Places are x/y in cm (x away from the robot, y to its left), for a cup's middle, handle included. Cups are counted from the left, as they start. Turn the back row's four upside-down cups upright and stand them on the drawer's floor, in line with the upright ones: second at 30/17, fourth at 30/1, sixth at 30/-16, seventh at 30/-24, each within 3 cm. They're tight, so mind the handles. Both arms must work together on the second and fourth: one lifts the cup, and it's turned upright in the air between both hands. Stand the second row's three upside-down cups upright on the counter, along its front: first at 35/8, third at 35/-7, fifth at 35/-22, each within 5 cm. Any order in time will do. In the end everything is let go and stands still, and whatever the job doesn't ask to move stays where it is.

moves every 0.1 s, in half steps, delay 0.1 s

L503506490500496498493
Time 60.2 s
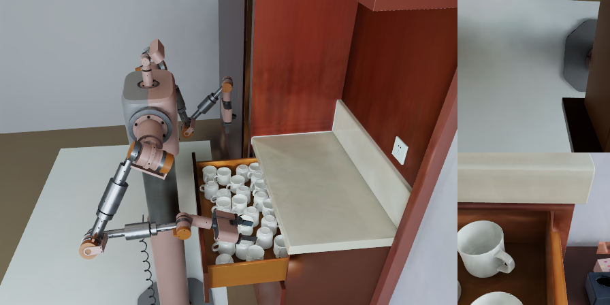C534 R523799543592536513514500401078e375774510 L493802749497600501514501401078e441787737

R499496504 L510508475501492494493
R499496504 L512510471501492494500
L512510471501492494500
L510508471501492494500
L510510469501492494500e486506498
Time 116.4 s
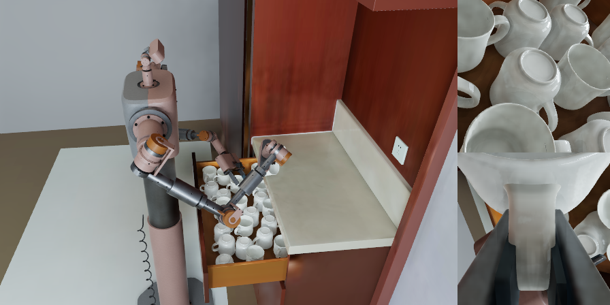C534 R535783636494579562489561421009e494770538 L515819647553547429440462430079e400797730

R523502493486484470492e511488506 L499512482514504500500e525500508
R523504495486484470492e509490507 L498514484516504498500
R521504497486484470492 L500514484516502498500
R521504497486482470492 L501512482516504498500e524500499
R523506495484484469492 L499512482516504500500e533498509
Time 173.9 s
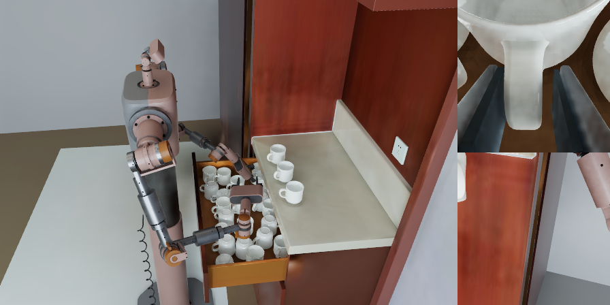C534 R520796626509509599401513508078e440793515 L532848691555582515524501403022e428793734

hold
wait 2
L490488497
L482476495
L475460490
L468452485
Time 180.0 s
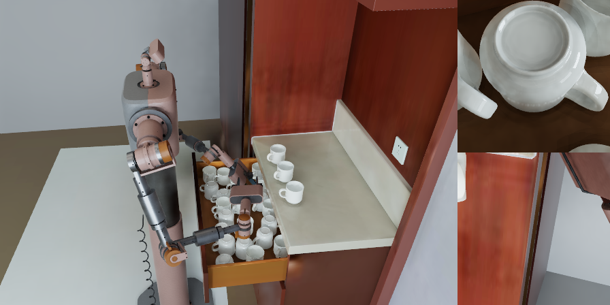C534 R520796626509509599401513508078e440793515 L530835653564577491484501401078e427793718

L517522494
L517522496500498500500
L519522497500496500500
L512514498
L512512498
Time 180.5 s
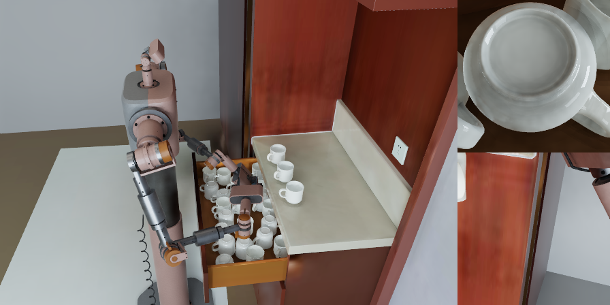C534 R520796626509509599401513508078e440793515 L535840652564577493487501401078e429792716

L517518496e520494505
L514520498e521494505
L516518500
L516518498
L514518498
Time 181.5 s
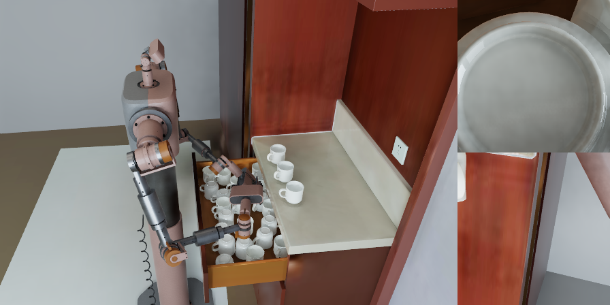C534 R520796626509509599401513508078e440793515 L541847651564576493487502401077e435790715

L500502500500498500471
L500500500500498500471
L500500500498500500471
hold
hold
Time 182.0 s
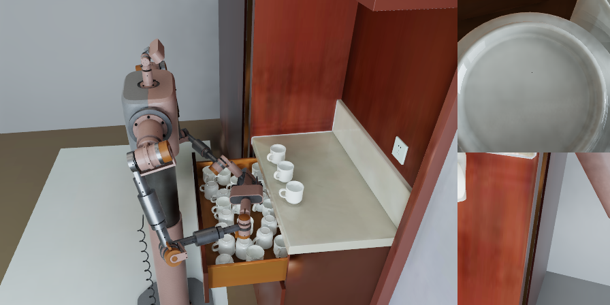C534 R520796626509509599401513508078e440793515 L541847651564576493487501401075e435790715

L489484492
L480468487502498498490
L472458482503496496490
L469454477501498494490
L482472487
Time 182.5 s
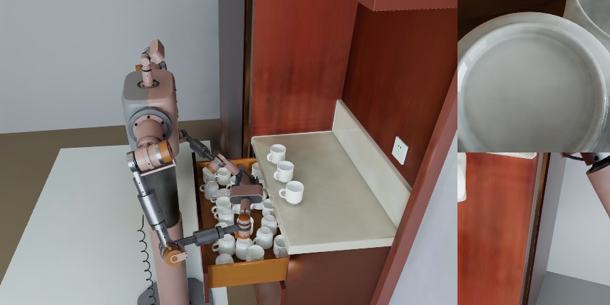C534 R520796626509509599401513508078e440793515 L537841649565576496490503401075e433791713

L495492495
hold
hold
hold
R502488486506514501464
R506476473512528500464
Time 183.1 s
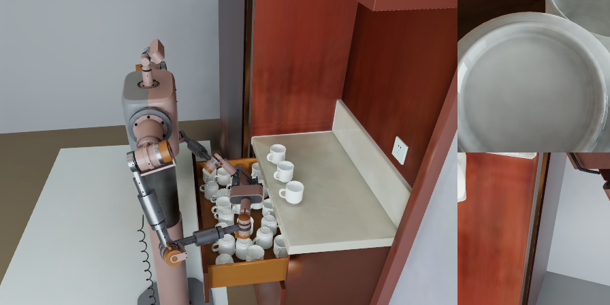C534 R520796625511508599401513510068e437793516 L534839647566575495490503401075e431791712

R507474467516532500484
R505474466516534500500
R505474466514534500500
R505474468514534500500
R501486482510518501500
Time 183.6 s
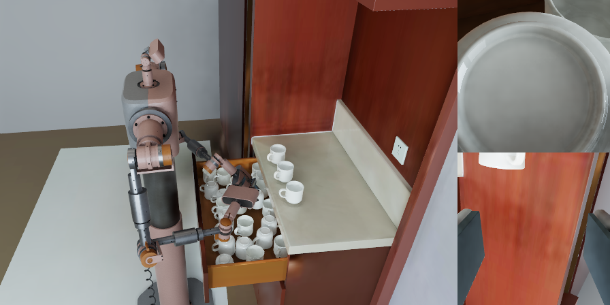C534 R522789617539496592409511540043e417794518 L534839647566575495490503401075e431791712

R499498496504504503500
hold
hold
hold
L494482497500496498490
L487466494501494494490
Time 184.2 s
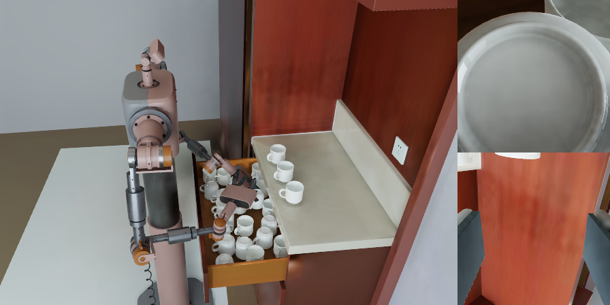C534 R521788616544493590411509544043e411793521 L534838648566575496490503401075e430791712

L490456497503496492490
L494452497503498494490
L494452501500502500490
L493450503497504504490
L488450500493504509490
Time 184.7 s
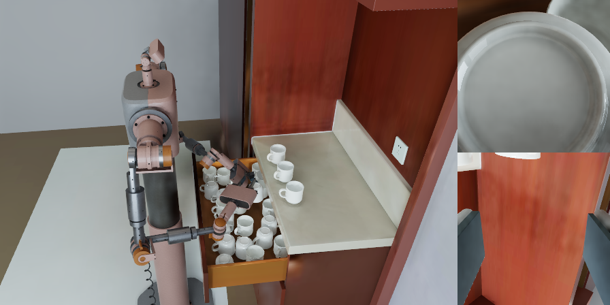C534 R521788616544493590411509544043e411793521 L532827647568573498492504400075e429791710

L484450498488506516490
L485448492479502519490
L486446488473496518490
L490446486471494518490e533488507
L498446488469492518490e546486517
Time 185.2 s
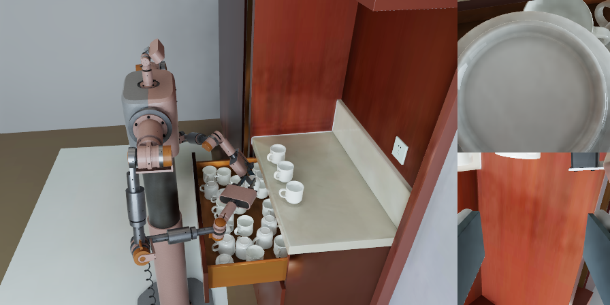C534 R521788616544493590411509544043e411793521 L528814645557581484492487401075e432790708

L508444489469494516490
L510446489469492516490
L514444490469490516490e541484512
L518444488468492514490e549482525
L523442491470492512490
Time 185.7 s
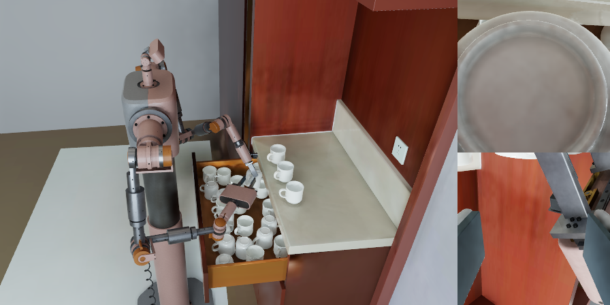C534 R521788616544493590411509544043e411793521 L530800642546581465504458409075e442786709

L523446493470490512490
L523448491470490510490e534484519
L522452491472492510490e536484531
L514472498487498504490
L504492501
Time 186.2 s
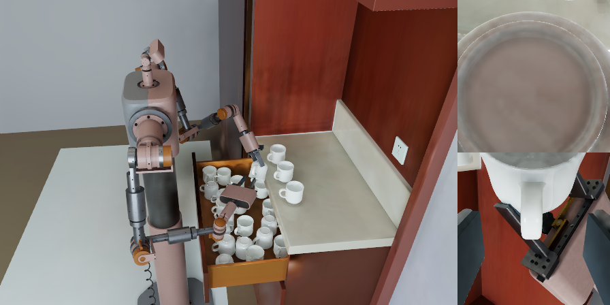C534 R521788616544493590411509544043e411794521 L536787641542575449516439423075e449783713

hold
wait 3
R510492514507500497493
R518484529515498494493
R521484535515496494500
R521486533513498496500
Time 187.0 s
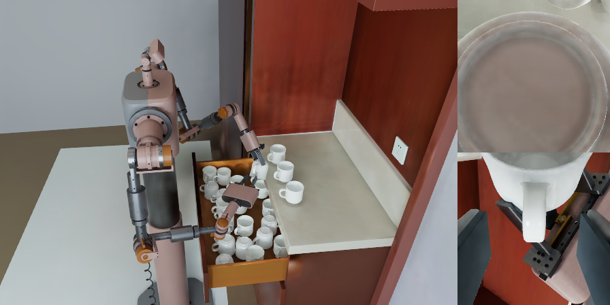C534 R524786619543487589411510545038e414795526 L536787641542575449517438423075e450782713

R516490527508500497500
R511492522
R509494520
R508496517502498500500
R505496511
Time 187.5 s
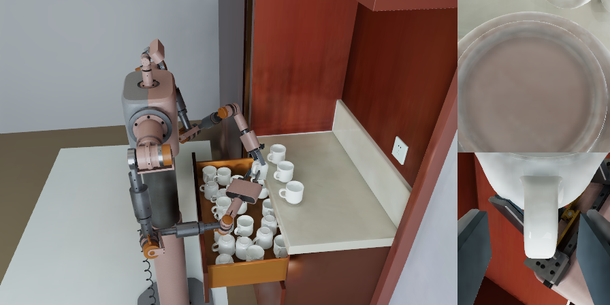C534 R528784625542481589411509544037e418796533 L536787641542575449517438423075e450782713

R505496509
R505498511
R504498513
R504498513
R503498508
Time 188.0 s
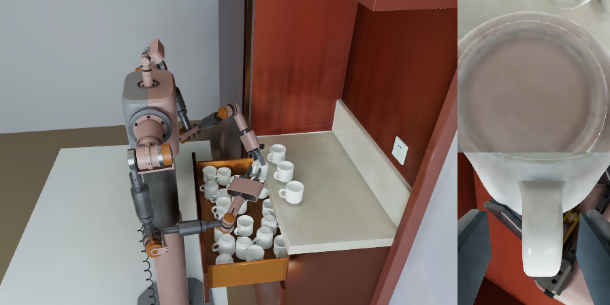C534 R529783628542480589411508544037e420796534 L536787641542575449517438423075e450782713

R502500502500500500463
R500500500500500500463
R500500500500500500484
R500502500500500500492
R500502500500500500492
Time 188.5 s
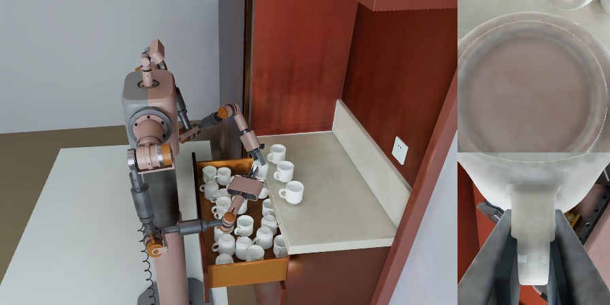C534 R529783629541480589410508543009e421796535 L536787641542575449517438424075e450782713

R500500500500500500492
hold
hold
hold
hold
L500500500500500500514
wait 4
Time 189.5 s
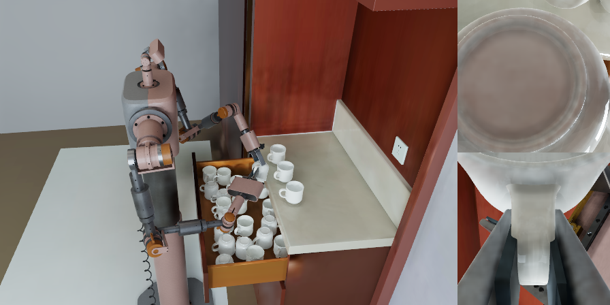C534 R529784629542482589411508544009e420796535 L536787641542575449516438423080e450782714

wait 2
L490482513
L480464525
L470444540e527490552
L463434549e537484568
L470444542
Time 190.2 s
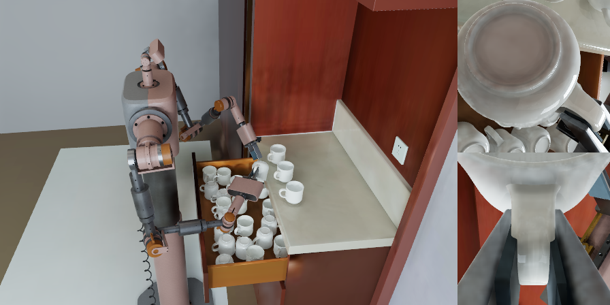C534 R529784629542481589411509544009e420796535 L531777646542574448517437424079e453781718

L478460529
L490480515e517488535
L497494504e514492530
hold
hold
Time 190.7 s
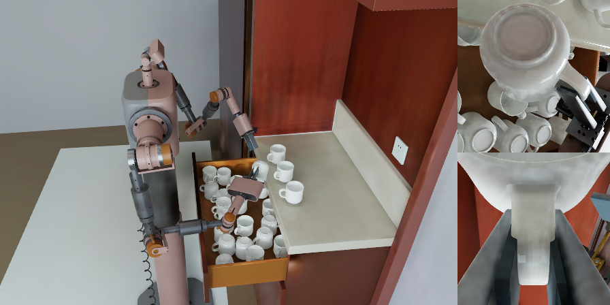C534 R529784629542481589411509544009e421796534 L528770652543574448517437424079e457778726

hold
R491508505487496490492
R482516510475490480492
R480520509471488476492
R482520510471488476492
R482520510471486478492
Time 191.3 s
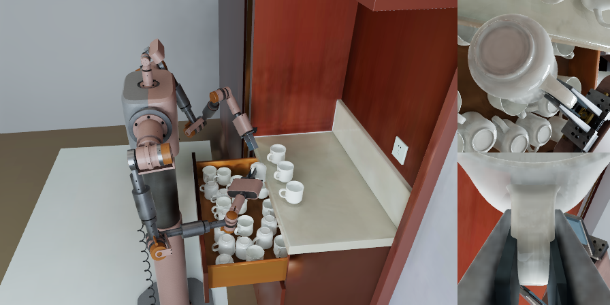C534 R526787630534491594410527535009e425796529 L528770652543574448517437424079e457778726

R482518510471486476492
R485520508471488476492
R485520508471488476492
R485520508471488474492
R487520508471486474492
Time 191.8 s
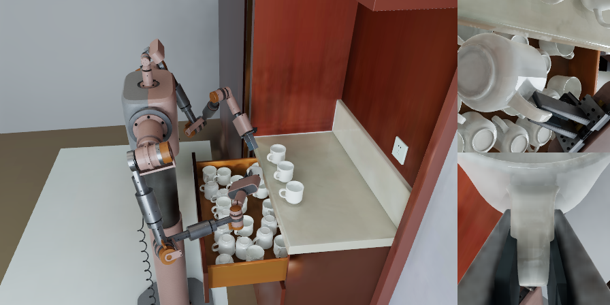C534 R522792633522511597416553513009e434795520 L528770652543574448517437424079e457778726

R487520508471486476492
R489518508471488476492
R489520508471488474492
R489520508473488474492e533494497
R491520509473488474492e532494501
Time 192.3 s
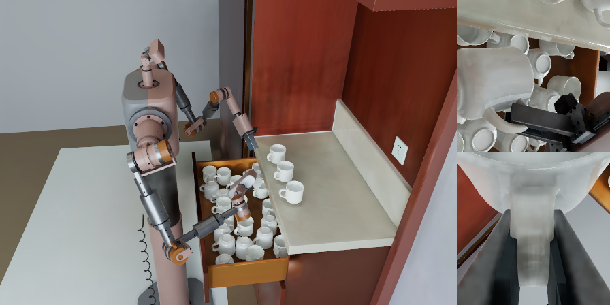C534 R518798635515533593430571487009e444793515 L528770652543574448517437424079e457778726

R492518511473486474492
R492516511473486474492
R493516509471488474492
R493518507471488474492
R495518509473486474492
